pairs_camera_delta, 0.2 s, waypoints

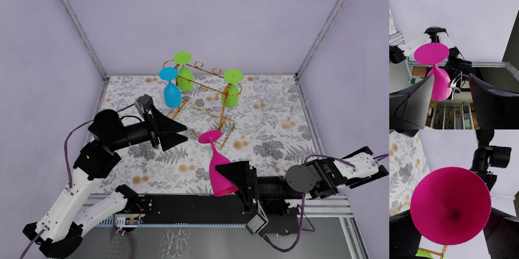R 73 125 568, -98 8 20, -21 -51 -84, 78. L -35 7 587, 94 -27 18, 1 -52 -86, 55. Camera 940, -1 -50 -86

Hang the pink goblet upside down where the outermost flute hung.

R: position x=-14 y=-33 z=-12 rotation rx=+1.8 ry=-3.2 rz=+9.4 grip=-16 | L: position x=+3 y=-8 z=-1 rotation rx=+0.7 ry=+0.4 rz=-0.9 grip=-1
